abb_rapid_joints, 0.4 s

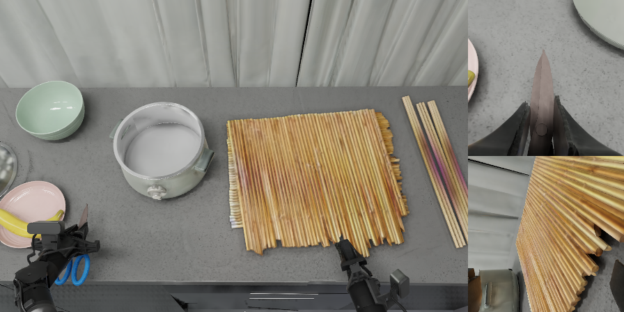R joints 4 41 -10 -24 -10 100, 251 -247 97, 94 16 -29, -23 -29 -93, 94. L joints 39 75 -43 -64 39 84, 324 392 82, 77 -6 -64, -6 -100 1, 19. Camera 1 -8 1011, 49 2 -87, 0 -100 -3
T_ROB_R: MoveAbsJ [4.4,40.9,-10.5,-23.9,-10.4,99.8], vmax, fine, tool0;
T_ROB_R: g_MoveTo 94.5;
T_ROB_L: MoveAbsJ [38.5,75.2,-43.4,-64.4,39.3,84.1], vmax, fine, tool0;
T_ROB_L: g_MoveTo 18.8;

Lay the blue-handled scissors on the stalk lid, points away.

T_ROB_R: g_MoveTo 95.1;
T_ROB_L: MoveAbsJ [18.5,61.8,-46.5,-34.4,34.3,38.7], vmax, fine, tool0;
T_ROB_L: g_MoveTo 0.4;
